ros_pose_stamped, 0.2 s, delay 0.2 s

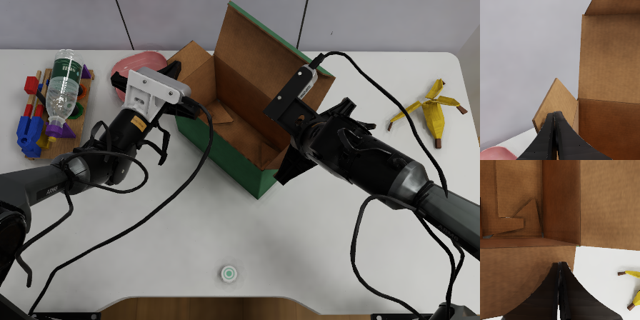R 312 -116 199, 46 2 -89, 66 -67 33, 0. L 452 110 203, 89 -41 -18, -42 -91 -1, 0. Camera -5 2 856, 39 -1 -92, 0 -100 1
right_pose: {position: {x: 0.3121, y: -0.1163, z: 0.1993}, orientation: {x: 0.887, y: 0.397, z: 0.220, w: 0.090}}
right_gripper: {position: 0.0000}
left_pose: {position: {x: 0.4520, y: 0.1104, z: 0.2028}, orientation: {x: 0.748, y: -0.167, z: 0.628, w: 0.136}}
left_gripper: {position: 0.0000}

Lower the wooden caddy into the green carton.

right_pose: {position: {x: 0.3131, y: -0.1240, z: 0.2572}, orientation: {x: 0.885, y: 0.384, z: 0.252, w: 0.074}}
left_pose: {position: {x: 0.4608, y: 0.1339, z: 0.2576}, orientation: {x: 0.771, y: -0.124, z: 0.614, w: 0.110}}
left_gripper: {position: 0.0400}
